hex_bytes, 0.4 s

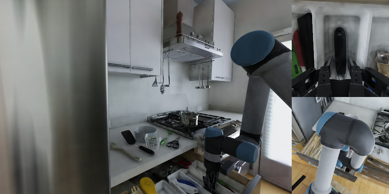R 330 498 556, 0 100 0, -80 0 -60, 33. Camera 379, 0 7 100, 100 0 0

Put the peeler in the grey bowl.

7FB80782F8008008009D3
